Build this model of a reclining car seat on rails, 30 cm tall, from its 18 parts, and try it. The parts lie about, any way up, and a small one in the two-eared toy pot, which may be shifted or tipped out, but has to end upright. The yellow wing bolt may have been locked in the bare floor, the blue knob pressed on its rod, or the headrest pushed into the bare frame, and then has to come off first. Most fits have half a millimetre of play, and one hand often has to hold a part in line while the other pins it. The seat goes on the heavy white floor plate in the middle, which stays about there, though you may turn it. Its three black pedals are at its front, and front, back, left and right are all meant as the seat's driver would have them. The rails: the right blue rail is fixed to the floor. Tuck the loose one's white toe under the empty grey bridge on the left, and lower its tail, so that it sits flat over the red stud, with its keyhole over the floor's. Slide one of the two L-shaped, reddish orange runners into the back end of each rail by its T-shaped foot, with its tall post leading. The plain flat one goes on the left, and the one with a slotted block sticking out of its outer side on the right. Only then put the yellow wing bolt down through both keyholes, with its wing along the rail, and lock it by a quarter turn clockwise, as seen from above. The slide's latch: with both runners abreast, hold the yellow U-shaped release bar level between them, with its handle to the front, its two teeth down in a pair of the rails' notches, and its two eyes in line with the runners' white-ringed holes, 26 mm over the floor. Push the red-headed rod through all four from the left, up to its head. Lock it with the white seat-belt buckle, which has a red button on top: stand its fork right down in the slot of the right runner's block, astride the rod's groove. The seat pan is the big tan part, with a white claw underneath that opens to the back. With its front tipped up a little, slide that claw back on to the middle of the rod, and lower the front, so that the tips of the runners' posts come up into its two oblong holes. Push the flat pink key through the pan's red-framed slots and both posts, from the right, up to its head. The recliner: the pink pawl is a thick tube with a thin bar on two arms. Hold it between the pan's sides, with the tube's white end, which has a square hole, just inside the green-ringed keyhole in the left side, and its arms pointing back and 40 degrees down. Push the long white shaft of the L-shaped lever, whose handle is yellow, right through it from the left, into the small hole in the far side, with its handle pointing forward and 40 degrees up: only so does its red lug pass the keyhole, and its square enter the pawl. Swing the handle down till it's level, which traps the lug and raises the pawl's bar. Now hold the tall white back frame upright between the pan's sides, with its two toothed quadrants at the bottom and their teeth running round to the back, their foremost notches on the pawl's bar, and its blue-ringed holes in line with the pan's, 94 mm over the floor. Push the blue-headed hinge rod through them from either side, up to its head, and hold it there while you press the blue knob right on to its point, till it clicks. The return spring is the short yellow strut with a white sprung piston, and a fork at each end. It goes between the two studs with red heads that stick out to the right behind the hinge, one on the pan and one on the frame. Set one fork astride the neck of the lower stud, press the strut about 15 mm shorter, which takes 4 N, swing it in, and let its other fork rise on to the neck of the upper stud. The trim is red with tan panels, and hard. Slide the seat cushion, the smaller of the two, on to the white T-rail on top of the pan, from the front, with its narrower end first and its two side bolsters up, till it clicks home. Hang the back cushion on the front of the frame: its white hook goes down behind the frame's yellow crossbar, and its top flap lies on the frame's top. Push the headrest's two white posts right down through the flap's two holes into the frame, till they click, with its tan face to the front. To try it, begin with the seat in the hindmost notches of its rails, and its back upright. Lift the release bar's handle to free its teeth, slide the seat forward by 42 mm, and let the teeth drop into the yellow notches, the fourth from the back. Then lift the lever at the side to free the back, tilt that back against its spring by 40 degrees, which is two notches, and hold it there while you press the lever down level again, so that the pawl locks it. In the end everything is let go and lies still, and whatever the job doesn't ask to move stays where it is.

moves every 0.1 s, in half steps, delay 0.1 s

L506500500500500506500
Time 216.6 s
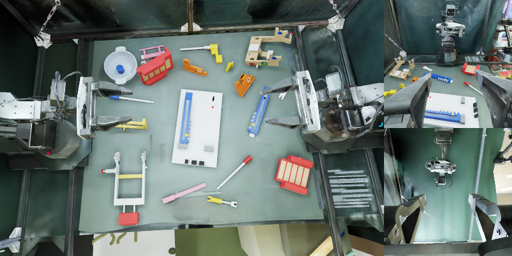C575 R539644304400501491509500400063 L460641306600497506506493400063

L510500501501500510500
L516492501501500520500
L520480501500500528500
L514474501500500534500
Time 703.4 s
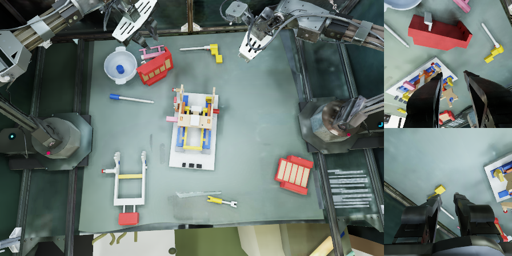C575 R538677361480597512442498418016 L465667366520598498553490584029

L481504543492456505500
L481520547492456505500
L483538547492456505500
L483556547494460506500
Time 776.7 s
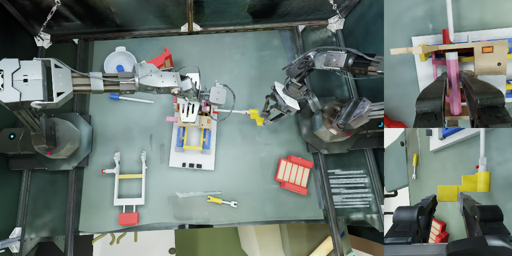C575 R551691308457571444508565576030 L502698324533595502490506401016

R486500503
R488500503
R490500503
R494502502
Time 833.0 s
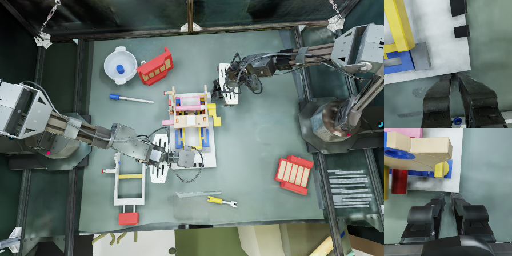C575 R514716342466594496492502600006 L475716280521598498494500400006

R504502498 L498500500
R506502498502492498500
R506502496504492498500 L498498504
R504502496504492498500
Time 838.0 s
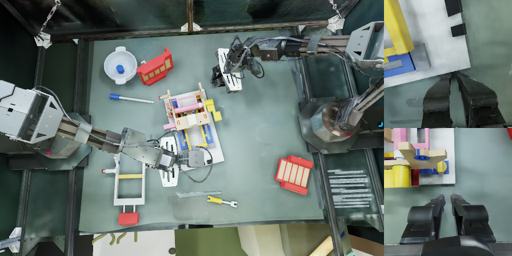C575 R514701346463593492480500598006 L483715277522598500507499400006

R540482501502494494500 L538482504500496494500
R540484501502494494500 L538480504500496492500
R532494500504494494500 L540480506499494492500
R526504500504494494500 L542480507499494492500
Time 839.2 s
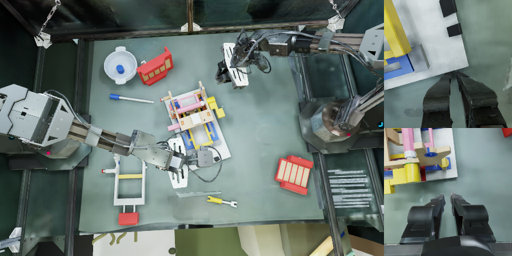C575 R517696347463593492479501598006 L489715277521598502512499401006

R522510497502496494500 L525480510499496492500
R522510499504496494500 L525482510500498492500
R520510497504494494500 L525480512500498492500
R520508497502494494500 L525482512500498492500
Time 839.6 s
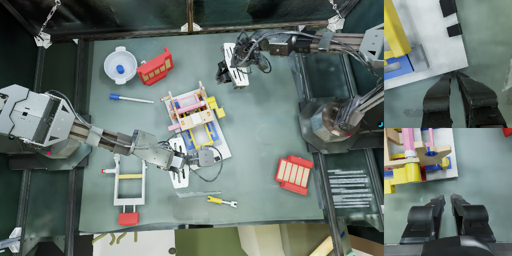C575 R517697347464593492480500598006 L489715277521598501513499401006

R520508495502494494500 L523482509500498492500
R518508495502494496500 L525480510500498492500
R518510497502496496500 L525480512500500492500
R518508497504496496500 L525482512500500492500
R520508497504494494500 L525480510500498492500
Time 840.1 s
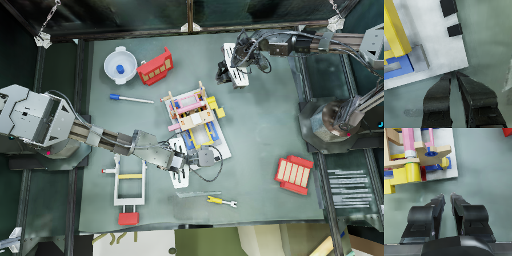C575 R517697347463593492480501598006 L489715277521598501513499401006

R520510495502494494500 L525482512500498492500
R518508497502494494500 L525480512500500492500
R518508497502494496500 L525480510500500492500
R518508497502494496500 L525480510500500492500
R518508497502496496500 L525482510500498492500
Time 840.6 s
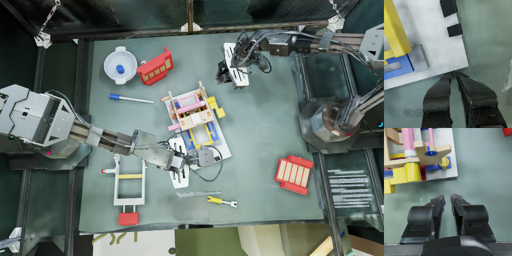C575 R517697347463593492480501598006 L489715277521598501513499401006

R520510497502494494500 L525482512500498492500
R520508497502494494500 L529482510500498492500
R518508497504494494500 L535480510500498492500
R518508497504494494500 L539480510500496492500
R520508497504494496500 L543478511499494492500
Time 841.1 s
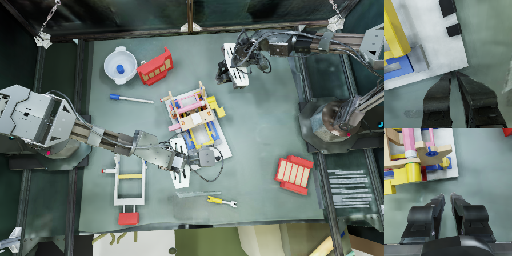C575 R518697347464593492479500598006 L491715277521598502514499401006

R518508497502496496500 L545478513500492492500
R518508497502496496500 L545478513500492492500
R520510497502496494500 L545478513500492492500
R520508497502494494500 L543478513499492492500
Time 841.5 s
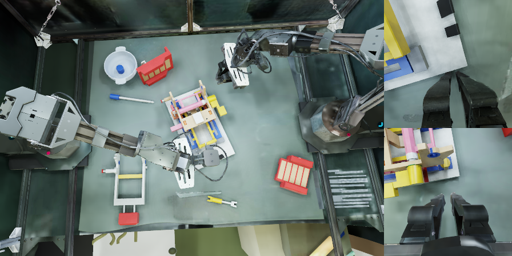C575 R518696347463593492480500598006 L494714277521598503517499401006

R520510495502494494500 L537480512499494492500
R518508495502494496500 L537480514500494494500
R518508497502496496500 L537480514500494494500
R518510497502494494500 L535482514500494492500
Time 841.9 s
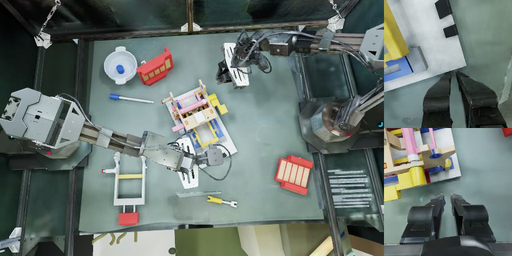C575 R518696347463593492480501598006 L496714277521598503519499402006

R520510497502494494500 L535480514499494492500
R518510497504494494500 L537480514500494492500
R518510497504494494500 L533480514500494492500
R518510497502494494500 L529480516500496492500
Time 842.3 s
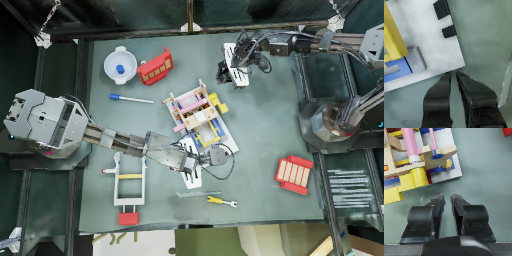C575 R518697347464593492479500598006 L498714277521598504521499402006

R518508497502496496500 L525482516500498494500
R518508497502496496500 L523482513498498494500
R518510497502494496500 L523482515500498494500
R518508495502494494500 L523482515500498492500
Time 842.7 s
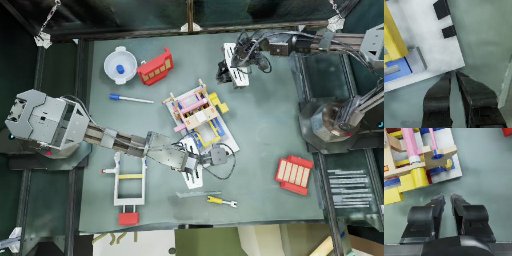C575 R518696347463593492480501598006 L499714277521598503521499402006

R518508497502496494500 L525480516500498492500
R518510497502494494500 L523482515500498492500
R518510497502494496500 L523480513500498492500
R518508497502494496500 L523480513500498492500
R518510497504494494500 L523480513500498492500
R520510497504494494500 L523482515500498492500
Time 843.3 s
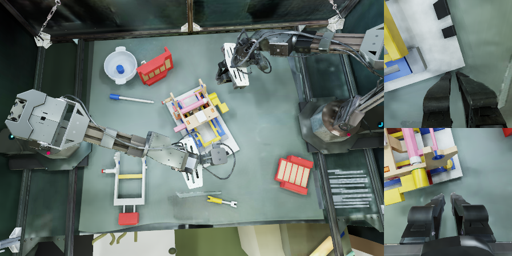C575 R518696347463593492480501598006 L499714277521598503521499402006

R520510497502494494500 L523482513500498492500
R520510497502496494500 L523482513500498492500
R518510497502496494500 L523480515500498492500
R516500507500492498529 L513476509500498494500
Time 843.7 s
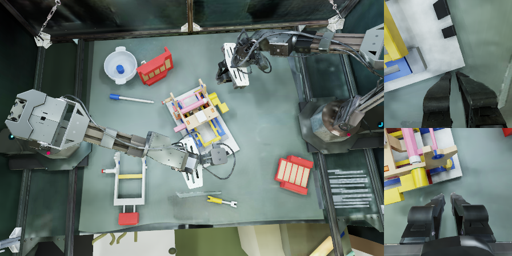C575 R518697347464593492480501598006 L499714277521598503521499402006

R515490517496490502529 L506468506500498492500
R507468541491488509517 L494448500500498492500
R504450558487486517500 L483428491500498492500
R504442566487484523500 L480414493498496494500
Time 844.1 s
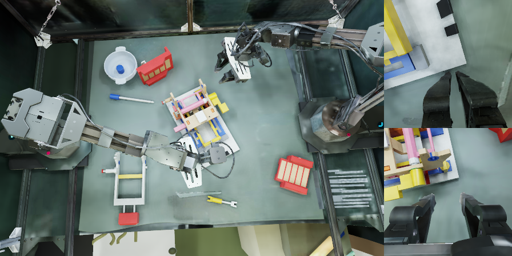C575 R517690352458589485474504596035 L497710277522597504523499403006

R504436564488482527500 L482410493498496496500
R504438558492482528500 L485422511496484496514
R505442552496484528500 L490434527494474496514
R506464532497488518500 L496452526496480496508
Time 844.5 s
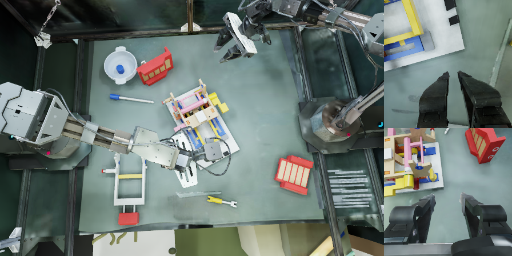C575 R516678364443579476465504594035 L493700278522597505531498405018

R509478521499490512500 L494458538496474496500
R509484515501490510500 L489458545494464496500
R507494508502492506500 L483456555494458496500
R510504505 L482456559494456498500
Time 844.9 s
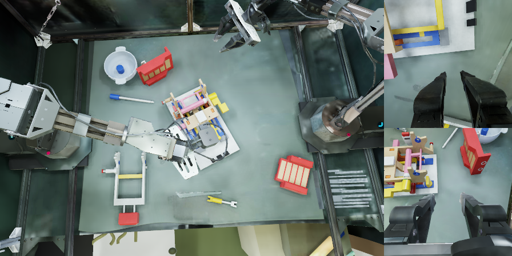C575 R516673367438573473462502592035 L491696285521598507549495413019

R510508499 L480458557494456498500
R510508497 L479458555494458498500
R510508497 L477460555494458496500
R510510497502496496500 L475460553496458496500
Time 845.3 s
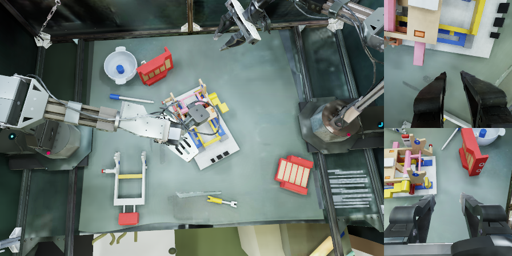C575 R516672368437573473462502592035 L487691294518598509571493429019

R510510497502496496500 L473462550496456498500
R510510497502496496500 L473462550496456498500
R510510499502496496500 L469466550496458498500
R510508497502496496500 L469466550496458496500
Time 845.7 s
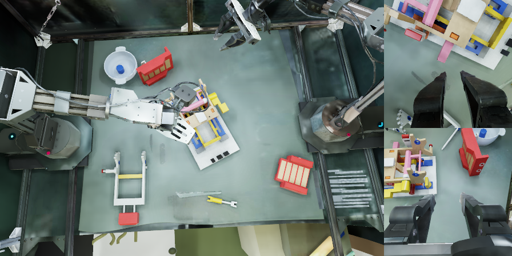C575 R516672368437573473462502592035 L482687302516598511587491452019

R510510497502496496500 L467466548496458498500
R510510497502496496500 L467466546496456498500
R510510497502496496500 L465468546496456498500
R510510497502496496500 L465470544498456496500
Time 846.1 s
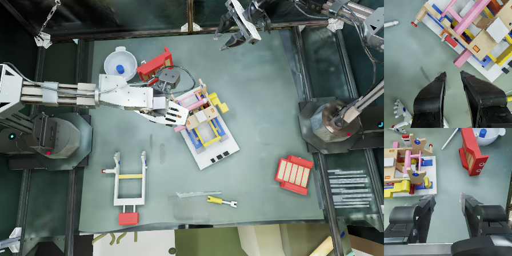C575 R516672368437573473462502592035 L476683310513598512597490477019

R510510497 L463472544498456496500
R508508497 L463476540498458498500
R508508495 L463488542498458498500
R508508495 L463498540498458498500
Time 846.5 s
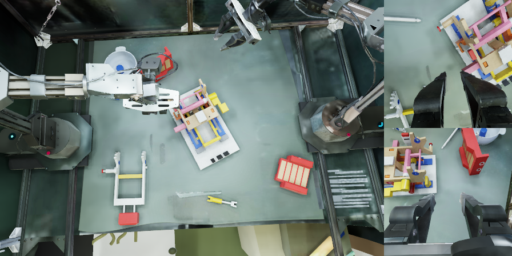C575 R516673368438573473462501592035 L470681317511599513599489504019

R508508497 L463510540498458498500
R508508497 L463516540500458498500
R508508495 L466520538500458498500
R508508497 L464522536500458498500
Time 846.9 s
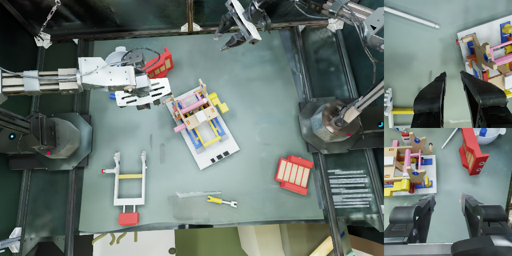C575 R516673368438574473462501592035 L464684323507599514594489531019

R508508497 L462522536500456498500
R508508495 L462522536500456498500
R506506496 L460522532500458498500
R508508495 L460522532500458498500
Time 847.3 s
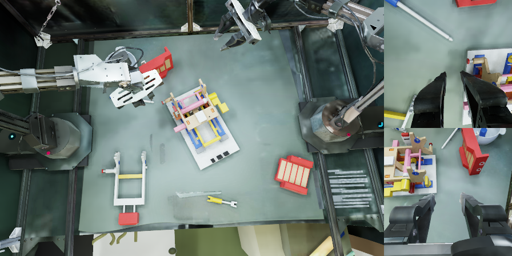C575 R516673368438574473462501592035 L457689328504599515582488556019

R508508495 L458522529500458500500
R506508496 L456524527500458500500
R506506496 L454524525500458498500
R508508497 L454524525500458498500
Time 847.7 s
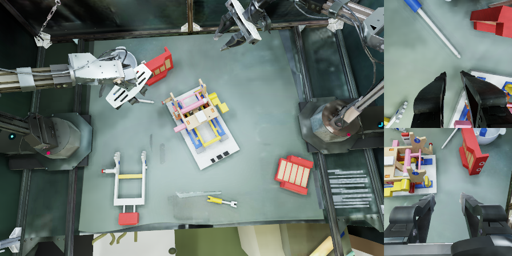C575 R516673368438574473462501592035 L450694332501599515564488576019

R508508495 L454524523500458500500
R508508495 L453526519500458500500
R506508496 L453524517502458500500
R506508496 L457520515502462500500
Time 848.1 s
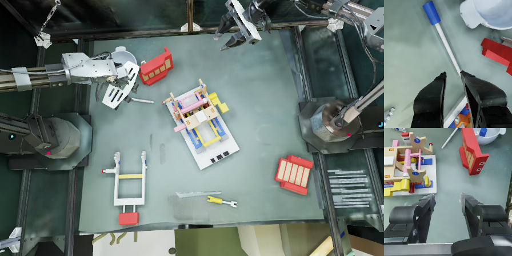C575 R516673368438574473462501592035 L443699336498599515541487590019

R508508495 L467516512500472500500
R506506496 L471512510500478500500
R508508497 L473512508500480502500
R508508495 L478510507500482502500
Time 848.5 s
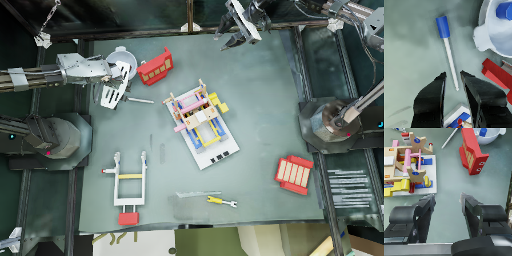C575 R516673368438574473462501592035 L438702337496599515527487595019

R508508495 L480510505500484500500
R506508496 L482506505502486500500
R506508496 L482506505500486500500
R508508495 L482508505500486502500
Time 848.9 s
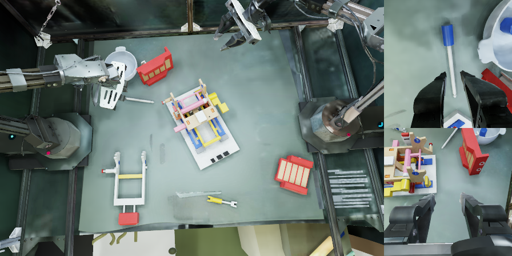C575 R516673368438574473462501592035 L435703338495599515518487597019

R508508497 L482508505500488502500
R508508495 L488504501500494502500
R508508497 L494500502
R508508497 L496500502
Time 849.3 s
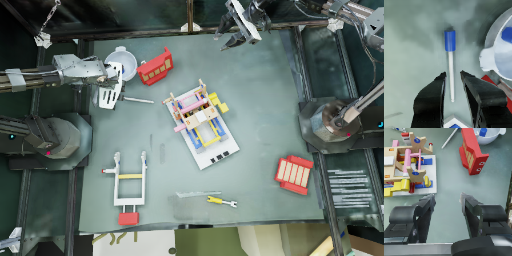C575 R516673368438574473462501592035 L434704338495599514514487598019

R508508497 L496500502
R506508496 L494500502
R506506494 L494500502
R508508495 L496500502
R508508497 L496500502
R508508495 L496500502
R508508495 L496500502
R508508495 L496500502
R506506494 L496500502
R508508495 L496500502
R508508497 L496500502
R506508496 L496500502
R508508495 L494512502
R508508497 L496522504
R508508495 L494534506500498504500
R508508495 L494536506
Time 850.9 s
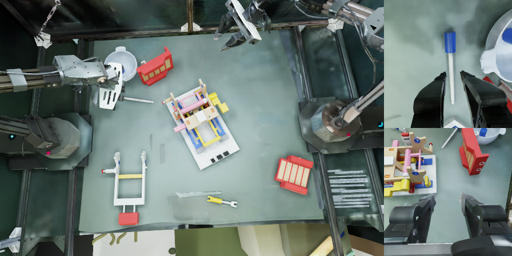C575 R516673368438574473462501592035 L433707339495599515513486598019

R508508497 L494534504
R506506496 L494526504
R508508497 L494522504
R508508495 L494520502
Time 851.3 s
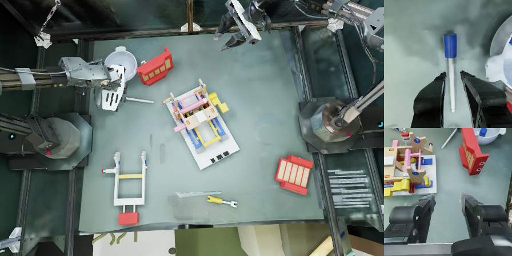C575 R516673368438574473462501592035 L433711339494599515513486598019

R508508497 L494520502
R508508495 L494516502
R508508497 L494514502
R508508495 L494514502
